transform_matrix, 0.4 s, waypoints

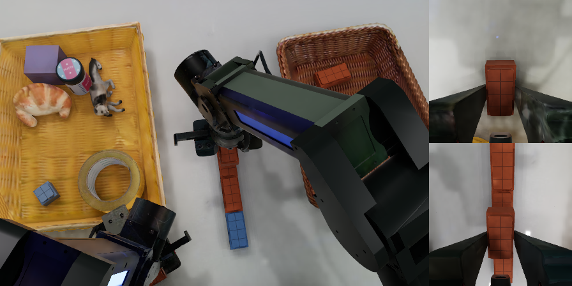R 390 -91 67, -2 -2 -100, 12 99 -2, 31. L 225 89 19, -2 1 -100, -28 96 1, 31. Camera 210 -22 802, 25 -6 -97, -24 -97 0
right matrix: -0.993 0.119 -0.015 0.390 0.119 0.993 -0.016 -0.091 0.013 -0.018 -1.000 0.067; gripper: 0.031
left matrix: -0.960 -0.281 -0.017 0.225 -0.281 0.960 0.005 0.089 0.015 0.010 -1.000 0.019; gripper: 0.031

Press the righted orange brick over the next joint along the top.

right matrix: -0.995 0.102 0.002 0.393 0.102 0.995 -0.009 -0.088 -0.003 -0.009 -1.000 0.052; gripper: 0.000
left matrix: -0.960 -0.281 -0.017 0.225 -0.281 0.960 0.006 0.089 0.014 0.010 -1.000 0.019; gripper: 0.000
